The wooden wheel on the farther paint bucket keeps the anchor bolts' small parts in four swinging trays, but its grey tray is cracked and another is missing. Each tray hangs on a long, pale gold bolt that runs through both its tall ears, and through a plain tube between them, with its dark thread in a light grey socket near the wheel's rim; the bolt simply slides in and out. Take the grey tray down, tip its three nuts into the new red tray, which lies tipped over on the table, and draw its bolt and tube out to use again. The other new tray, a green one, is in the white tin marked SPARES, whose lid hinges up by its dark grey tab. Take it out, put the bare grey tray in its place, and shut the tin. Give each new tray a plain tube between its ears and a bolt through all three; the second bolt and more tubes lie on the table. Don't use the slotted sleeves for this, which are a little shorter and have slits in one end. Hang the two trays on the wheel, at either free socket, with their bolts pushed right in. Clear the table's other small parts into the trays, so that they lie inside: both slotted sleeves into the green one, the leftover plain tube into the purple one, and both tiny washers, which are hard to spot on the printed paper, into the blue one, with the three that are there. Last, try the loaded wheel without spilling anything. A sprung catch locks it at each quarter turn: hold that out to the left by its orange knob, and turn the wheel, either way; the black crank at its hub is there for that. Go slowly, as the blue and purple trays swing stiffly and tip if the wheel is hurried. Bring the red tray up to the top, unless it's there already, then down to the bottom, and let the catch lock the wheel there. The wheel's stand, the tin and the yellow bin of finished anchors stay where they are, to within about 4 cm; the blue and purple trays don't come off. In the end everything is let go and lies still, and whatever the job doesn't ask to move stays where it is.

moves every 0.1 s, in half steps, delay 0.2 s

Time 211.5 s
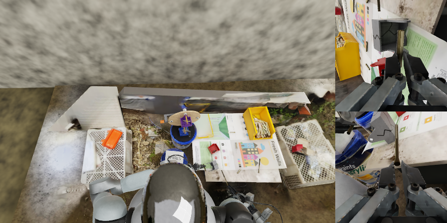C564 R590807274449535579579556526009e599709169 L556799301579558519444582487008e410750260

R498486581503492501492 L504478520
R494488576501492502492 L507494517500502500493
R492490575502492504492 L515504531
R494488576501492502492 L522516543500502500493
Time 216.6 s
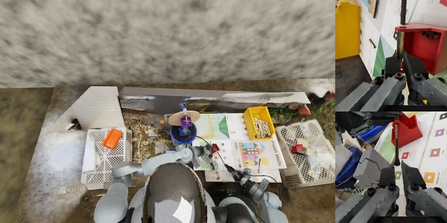C564 R589803304438533571573558536009e609720186 L577804335575557533448582477008e436750280

R497500499500504500492 L500500500501504502493
hold
R497498497
hold
hold
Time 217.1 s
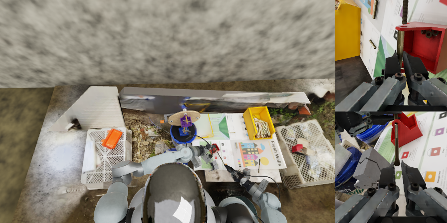C564 R588803304439534572574558535009e609720185 L577804335575557532447582478008e436750280

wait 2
R501498502
R500496504
R499498507
R497498508
R497500508
R495500509
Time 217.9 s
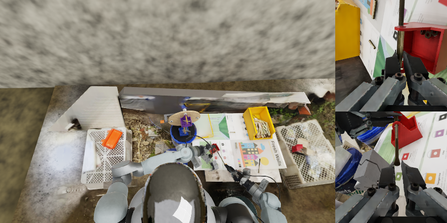C564 R588802305440534572574558535009e609720185 L577804335575557532447582478008e436750280

R499500507
R500498504
R500500504
R499504503
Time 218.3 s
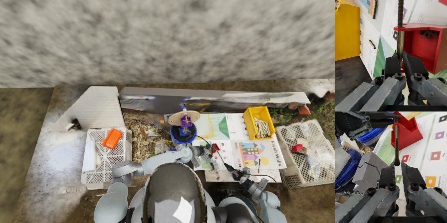C564 R588802306440534572574558535009e609721185 L577804335575557532447582478008e436750280

R497504503
R496502502
R496500500
R494498500
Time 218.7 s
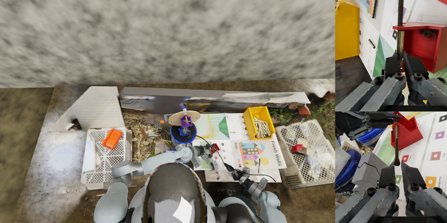C564 R588803306439533572574558535009e609721185 L577805336575558532447582478008e436750280

R496496502
R497494503
R500494504
R500496506
R499498507
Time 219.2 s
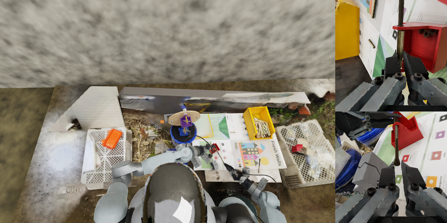C564 R588803306440534572574558534009e609721185 L577805336575558532447582478008e436750280

R497500508
R496500506
R498500505 L500500496
L497502503
L496502506
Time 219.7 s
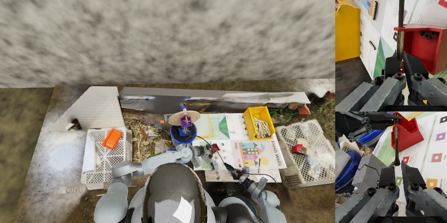C564 R587802307439533572574558535009e609721186 L578804335576557531447582478007e436750280

L494502507
L494502507
L494502507
L494502507
L494502507
L496502506
L498502505
L498502505
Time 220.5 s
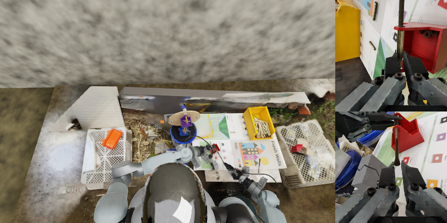C564 R587803307439534572574558535009e609722186 L577804335575557532447582478007e436750280

L498502505
L498500505
L498500505
L500500504
L499500503
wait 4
R497498508 L502500499
R493498516 L504500498500502500493
R489498522 L503500497
R488498522
R488498522
R489500522500502500492
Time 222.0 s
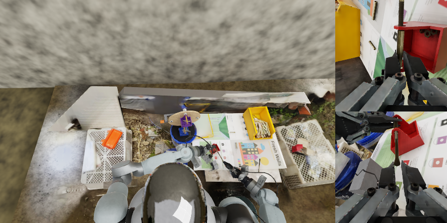C564 R586802310440534572574558535009e609723187 L577804335576557532447582478007e436750281

R489500522 Le497490514
R490498519 Le498490516
R492498512
R494500507
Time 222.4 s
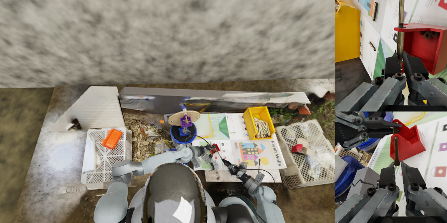C564 R585802314440534573574558534009e609724189 L578804335576557531447582478007e436749282

R494500507
R494500507
R495500509
R495500509
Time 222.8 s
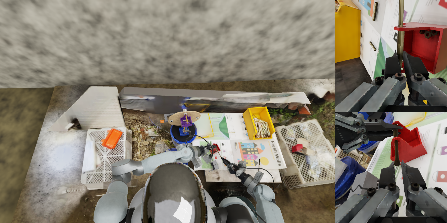C564 R584802316440534573574558534009e609725190 L578804335576557531447582478007e435748283

R495500509 Le498492512
R495500509 Le497490514
R495500509
R496500506
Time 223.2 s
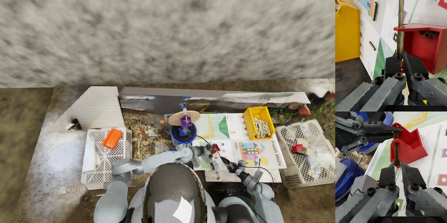C564 R583803317440534573574558534009e609726190 L578804335576557531447582478007e435748283

R497500503
hold
hold
R495500509
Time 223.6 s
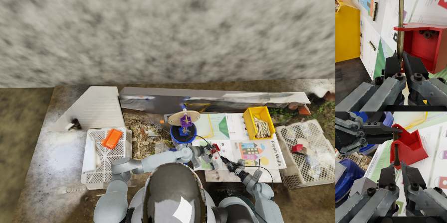C564 R583803318440534573574558534009e609727191 L578804335576557531447582478007e435747284

R492500518
R489500522
R492500518
R493500516
R497500510
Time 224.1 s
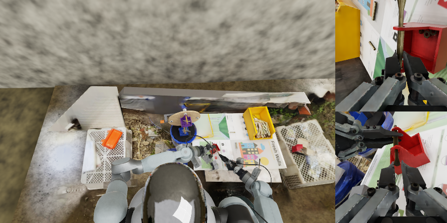C564 R581803321440534573574558534009e609728193 L578804335576557531447582478007e435747284

R499500507
R497500508
R497500510
R496500512
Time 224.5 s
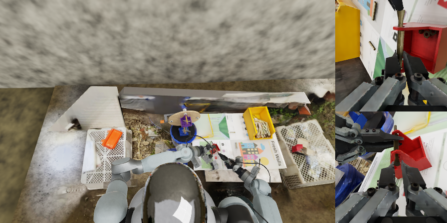C564 R580803323440534573574558534009e609729194 L577804335576557531447582478007e435747284

R497500510
R500500504
hold
hold
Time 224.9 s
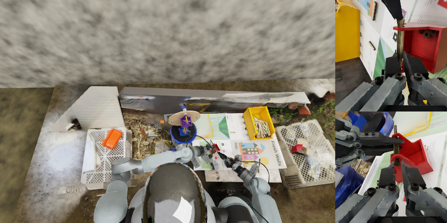C564 R580803325440533573574558534009e609730195 L578804335576557531447582478007e435747284

hold
L502500499500500500514
L500500500500500500511
L500500500500500500509
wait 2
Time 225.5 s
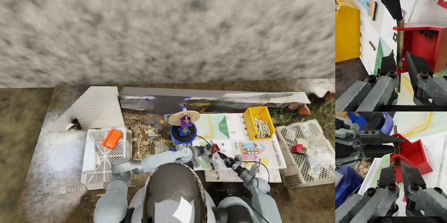C564 R580803325440534573574558534009e609730195 L577805335576557531447582478017e435747284

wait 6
L479482491
L456466481
L451460481
L454456482500500496500
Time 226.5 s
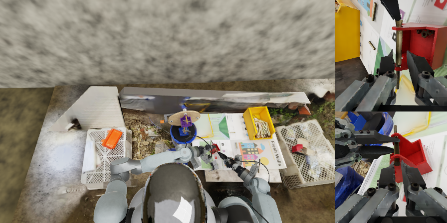C564 R580803325440534573574558534009e609730195 L575803334575558531446582478017e432747284

L448456483501502493500
L438458486501502493500
L464470491
R500486500 L465468488502500495500
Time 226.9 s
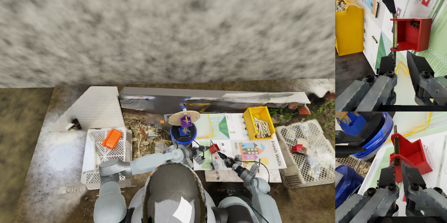C564 R580803325440534573574558534009e609729195 L562795330577556531448583479017e418744280

R500474500 L452464483501502493500
R498466501 L436462485501502493500
R496476502 L462470492
R494476502 L462476485504500494500
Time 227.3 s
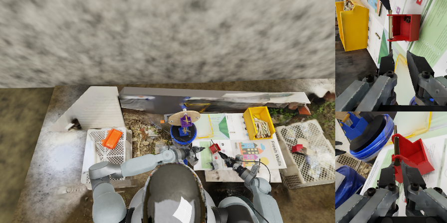C564 R580800325440534573574558534009e609728194 L554790328579553530451585480017e408741277

R493470503 L450474477504502490500
R491462504499502503492 L433478473503502490500
R493472503 L459482484502502495500
R483474507500504504492 L459486480503502492500
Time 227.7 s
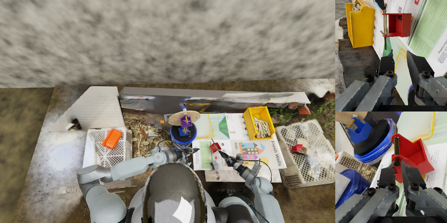C564 R580794325441534573574559533009e610726192 L542785324583547531456588482017e396735270

R477472512499506507492 L448484474505504487500
R469464513499508509492 L431496468504502490500
R480474508500504504492 L459494480501502493500e467480462
R476474510499504507492 L460496475503502490500
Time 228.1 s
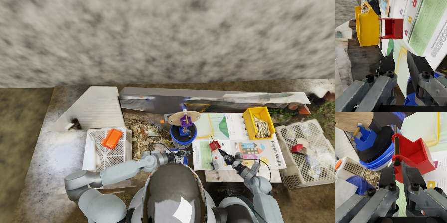C564 R577790327442533575573561530009e608726190 L533782320586541530461591485017e387730264

R474470515497508510492e471516486 L448490474505502487500
R466462516498510512492e465518482 L430504466504502490500
R475470512500508506492 L459500478503502492500
R475470512500506506492 L458504476501502493500
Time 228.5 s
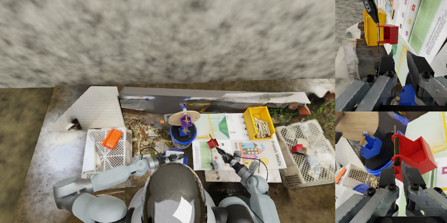C564 R573785329444531577571565525009e605728188 L524781314589533530469594489017e380724256

R471470514499508507492 L447496470504504488500
R466462516499510509492 L429506464504504488500
R475470512500506506492 L454506478501502493500
R472470511499504507492e499498498 L455506480502502495500
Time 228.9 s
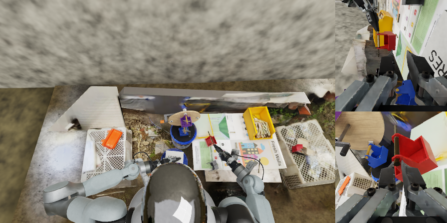C564 R568780332448530580570569520009e600730186 L514779308593525528477597492017e374717250

R471468514497508510492e499498498 L447496472506502489500
R460462514498508512492 L429506464504502488500
R471476509499506507492 L455508475501502493500
R466470516499506507492 L464514480502502495500
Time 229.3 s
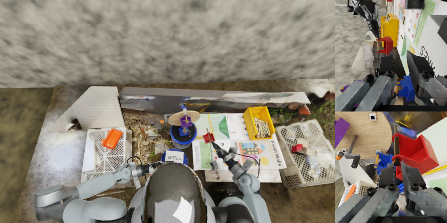C564 R564774335451528582567573515009e598731185 L503778303595516527484599496017e371712246

R458462524497510510492e489512505 L466510475504504490500
R445462529502506510492e495516515 L469532472503502490500
R444476527 L484542476501502493500
R466490518 L496530484
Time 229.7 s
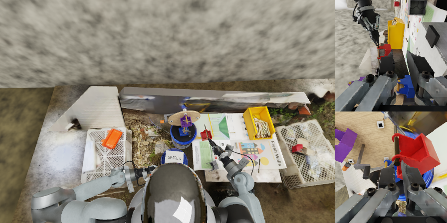C564 R558769339455527585564577510009e595733185 L496780298596509525491600498017e370710244

R479492511 L501528491501500497500e511526491
R484498509 L505526491502500495500e516532491
R482498509e513500512 L506530489
R485496506e517498510 L502526495501500497500
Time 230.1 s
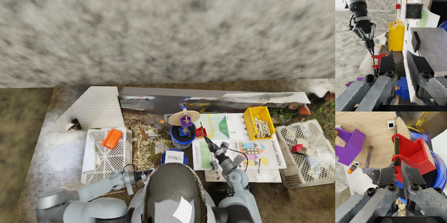C564 R552767342454526585563577510009e595736188 L496786294597504524496600499017e372716243

R487498505 L502520495
R489496505 L502518495502502499500
R491496504 L502514495
R491498504 L503512497501500497500
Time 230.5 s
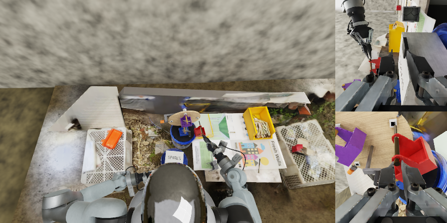C564 R550767343454526585563577510009e596736190 L496791293597502524497600500017e375720243

R491498504 L503510497
R491498504 L502512495
R493498503e509498505 L502510495
R494498502e510496504 L501506497
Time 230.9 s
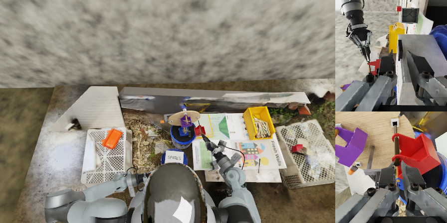C564 R549767344454526585563577511009e596737191 L497792292597501524499600500017e376722243

R496498500
R496498500
R496498500
R496498500
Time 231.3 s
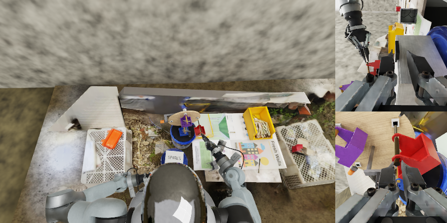C564 R549767344454526585563577510009e598736191 L497793292597501524499600500017e376723243

R497496499
hold
hold
hold
hold
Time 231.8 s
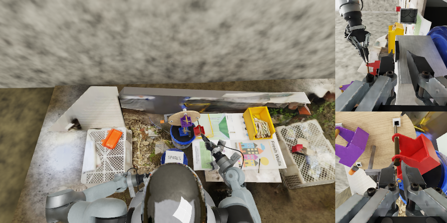C564 R548767344454526585563577511009e597737191 L497793292597501524499600500017e376723243

R500502506498502501492
R501502513500504500492
R496500512
R497502508
R499504509
R499504509
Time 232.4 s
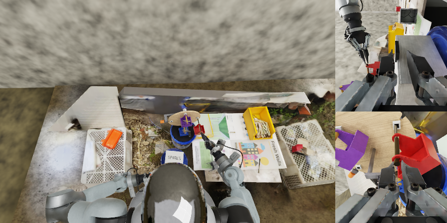C564 R548766346455525586563577510009e597738192 L497793292597501524499600500017e376723243

R499504507
R499504507
R499504507
R499504507
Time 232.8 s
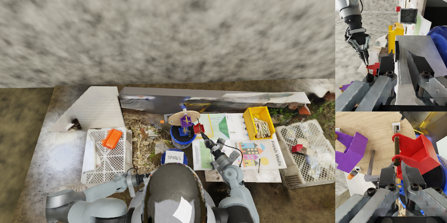C564 R548766348455525586563577510009e597739194 L497793292597501524499600500017e376723243

R499504509
R500504506
R502502504
R502502504
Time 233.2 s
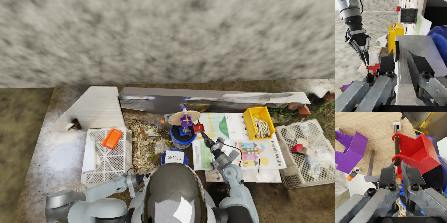C564 R548767349455525586563577510009e597739194 L497793292597501524499600500017e376723243

R502502504
R502502504
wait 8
R503502497
R505502491498498501492
R506502489
R504500490499496498492
R502500488
R502498488500496500492
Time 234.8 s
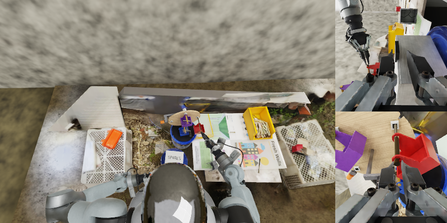C564 R549767347454526585563577510008e598738194 L497793292597501524499600500017e376723243

R501500491e522484500
R503500497e519488503
R499504498
R499504498
